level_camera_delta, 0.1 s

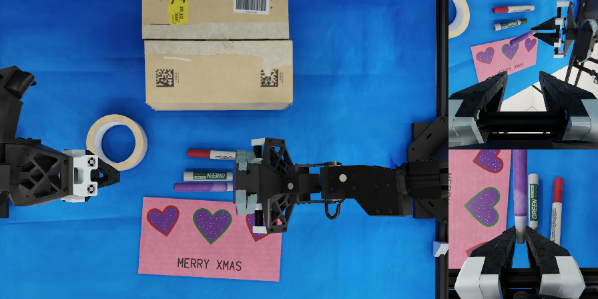R 38 776 -42, -62 78 -7, -1 8 100, 10. L -154 589 -15, 63 78 0, 78 -63 -1, 40. Camera 851, 2 100 3, 100 -2 0

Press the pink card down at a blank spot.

R521522492500499477490 L499502500500501501501
